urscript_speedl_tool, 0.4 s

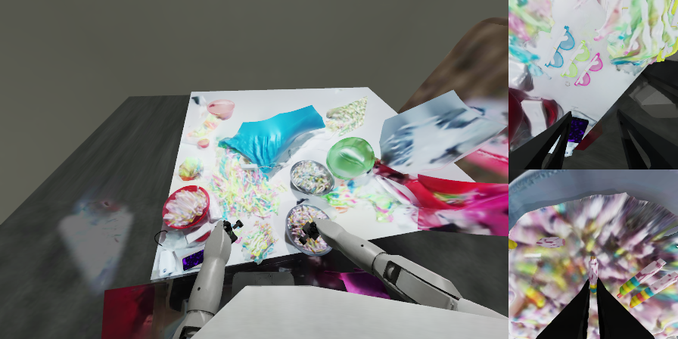R 358 1055 233, 1 100 -1, -64 1 76, 9. L -164 970 197, 0 100 0, 64 0 -77, 62. Base. Camera 1157, -1 80 60, 100 1 0

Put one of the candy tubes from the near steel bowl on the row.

speedl(in_tool([0.034, 0.043, -0.086, -0.06, 0.01, -0.02]), a=5) # right
rq_move(255) # right
speedl(in_tool([0.000, 0.000, 0.000, 0.00, 0.00, 0.00]), a=5) # left
rq_move(75) # left
set_base([0.000, 0.000, 0.000])
